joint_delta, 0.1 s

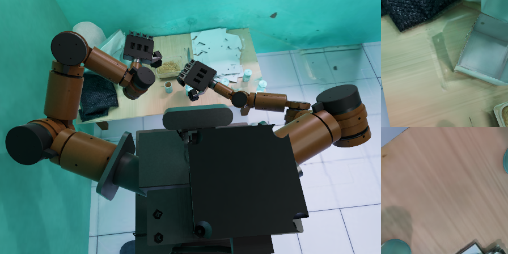R joints 129 -90 31 58 -87 -24 -68, 437 1 61, 6 11 -99, -96 -26 -9, 51, tips -93 -74 149, -105 -128 154, -79 -143 151, -37 -90 42, -19 -109 35. L joints -38 87 -153 107 -43 -99 70, 554 192 190, 8 4 -100, 88 47 9, 71, tips -97 68 154, -117 142 154, -94 163 152, -37 91 42, -19 109 34. Camera -281 27 1224, 39 -2 -92, -8 -100 -2

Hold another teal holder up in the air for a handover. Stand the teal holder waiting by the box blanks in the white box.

R496499501504503498492513t500502502i494493501m494492501r500500500l500500499 L500500500500500500500499t500500500i500500500m500500500r500500500l500500500
